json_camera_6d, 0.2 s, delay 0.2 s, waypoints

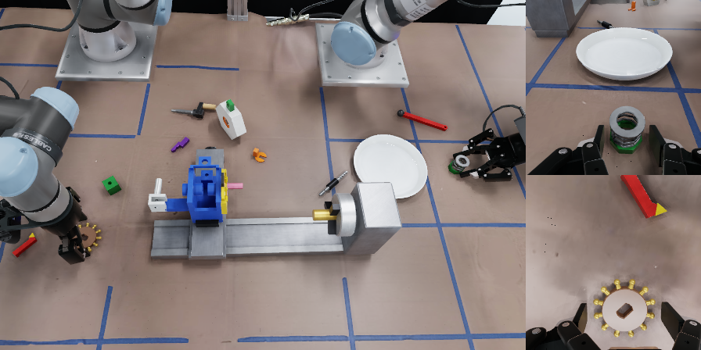R -385 134 799, -5 50 87, -29 -84 46, 83. L 499 -25 937, -85 29 43, -6 -88 48, 50. Camera 792, 5 -49 -87
{"right": {"position": [-0.385, 0.134, 0.799], "rotation": [-0.957, 0.224, -0.185, -0.286, -0.839, 0.463], "gripper": 0.083}, "left": {"position": [0.499, -0.025, 0.937], "rotation": [-0.519, -0.386, -0.763, -0.056, -0.875, 0.481], "gripper": 0.050}}

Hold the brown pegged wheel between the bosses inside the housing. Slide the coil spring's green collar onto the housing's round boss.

{"right": {"position": [-0.386, 0.135, 0.801], "rotation": [-0.958, 0.221, -0.184, -0.283, -0.841, 0.461], "gripper": 0.043}, "left": {"position": [0.496, -0.024, 0.936], "rotation": [-0.525, -0.395, -0.754, -0.051, -0.870, 0.491], "gripper": 0.010}}
